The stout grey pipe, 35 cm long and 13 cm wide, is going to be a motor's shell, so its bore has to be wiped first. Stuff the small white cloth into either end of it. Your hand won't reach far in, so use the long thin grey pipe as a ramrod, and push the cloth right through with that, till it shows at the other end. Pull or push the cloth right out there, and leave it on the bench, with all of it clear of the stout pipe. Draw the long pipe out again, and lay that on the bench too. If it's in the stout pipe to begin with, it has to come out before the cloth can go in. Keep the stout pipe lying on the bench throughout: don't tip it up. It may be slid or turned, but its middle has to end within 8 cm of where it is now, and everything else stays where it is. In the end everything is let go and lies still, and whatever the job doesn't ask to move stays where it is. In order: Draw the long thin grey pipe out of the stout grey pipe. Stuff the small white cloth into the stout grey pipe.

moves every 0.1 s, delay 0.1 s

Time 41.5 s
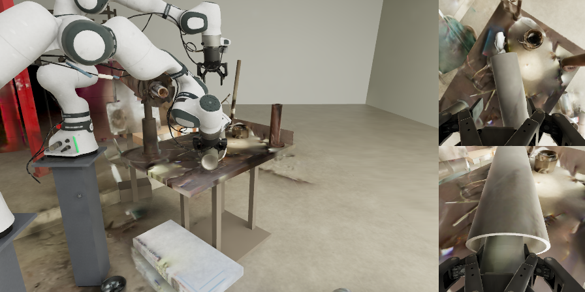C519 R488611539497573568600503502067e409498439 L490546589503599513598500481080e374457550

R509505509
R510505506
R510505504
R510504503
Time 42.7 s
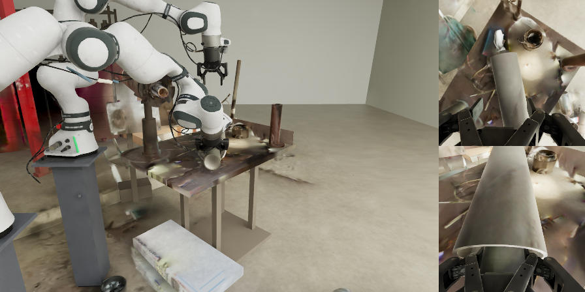C519 R490613542499573568600500501067e410501441 L490546589503599513598500481080e374457550

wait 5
R500496485501500500490
R500494471502500500490
R500492457
R497490447
R494489450503499500490
R490488451503498500490
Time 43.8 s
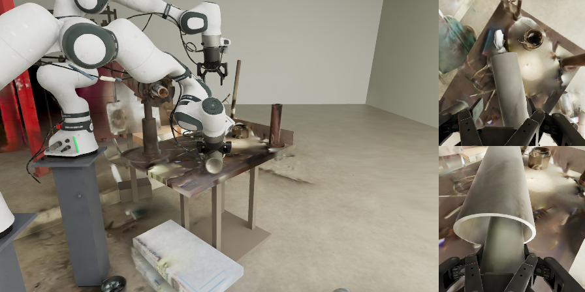C519 R493613532500573568600500500067e411499436 L490546589503599513598500481080e374457550

R487490451503498501490
R485491451502498501490
R485491450503498501490
R485490449503497501490
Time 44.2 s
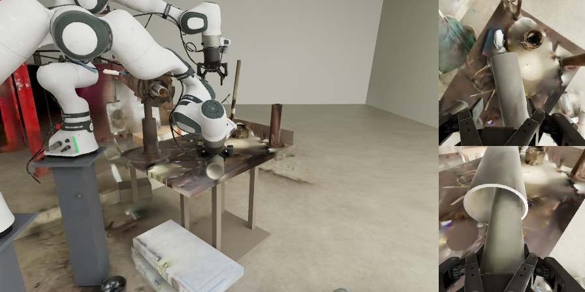C519 R494613518501573568600499499067e412493428 L490546589503599513598500481080e374457550

R486490449503497501490
R486490448503497501490
R486490449503498501490
R486489450503498501490
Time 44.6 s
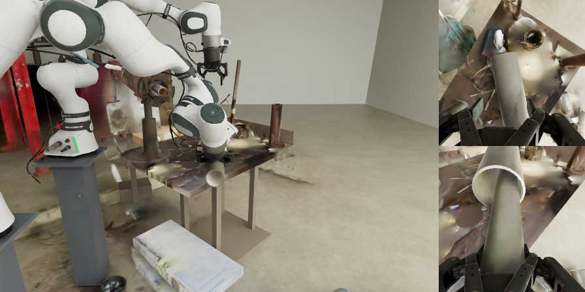C519 R494613503501573568600499500067e412489421 L490546589503599513598500481080e374457550

R486489451503498501490
R486489450503498501490
R486489451503498501490
R486490450503498502490
